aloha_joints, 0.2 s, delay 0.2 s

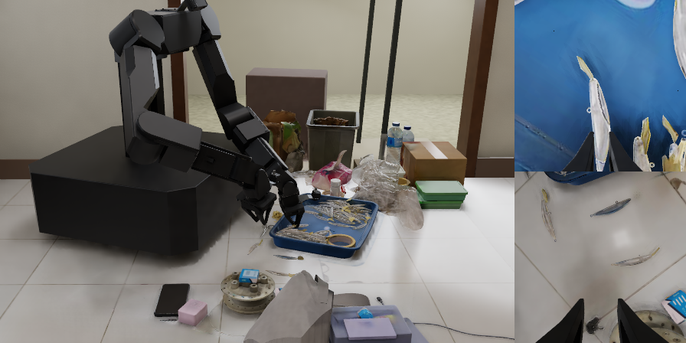R joints -37 43 67 -76 -43 37 46, 388 -219 166, 5 31 -95, 94 -33 -5, 26. L joints 26 7 -41 38 52 60 -31, 407 88 19, 15 22 -96, 53 -84 -11, 11. Camera 904 -1666 876, -32 88 -34, 94 34 0
[0.452, 0.122, -0.722, 0.666, 0.907, 1.041, -0.536, 0.11, -0.650, 0.753, 1.161, -1.329, -0.750, 0.642, 0.796, 0.26]

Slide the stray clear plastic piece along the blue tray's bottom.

[0.465, 0.119, -0.720, 0.662, 0.909, 1.040, -0.536, 0.00, -0.650, 0.753, 1.161, -1.329, -0.750, 0.642, 0.796, 0.26]
